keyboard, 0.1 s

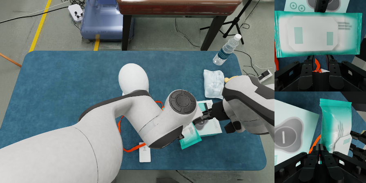R 251 704 170, -60 80 -3, -73 -56 -39, 1. L 148 701 129, 11 99 -1, 38 -5 -92, 26. Camera 864, 0 92 39, 100 0 0

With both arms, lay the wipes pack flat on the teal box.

R> d12 w5 x1 L> d13 w4
